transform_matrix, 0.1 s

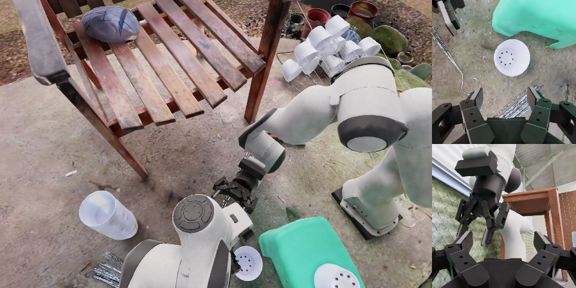R 162 47 243, -41 77 50, 88 47 0, 85. L 50 108 253, -19 -13 -97, -97 -10 20, 62. Camera 18 156 969, 42 -22 -88, -45 -89 0
right matrix: 0.235 0.883 -0.406 0.162 -0.441 0.469 0.765 0.047 0.866 -0.001 0.500 0.243; gripper: 0.085
left matrix: 0.125 -0.974 -0.191 0.050 -0.987 -0.102 -0.125 0.108 0.103 0.204 -0.974 0.253; gripper: 0.062

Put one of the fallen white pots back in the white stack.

right matrix: 0.235 0.883 -0.406 0.162 -0.441 0.469 0.765 0.047 0.866 0.000 0.500 0.243
left matrix: -0.013 -0.996 -0.092 0.026 -0.998 0.019 -0.059 0.077 0.060 0.091 -0.994 0.223
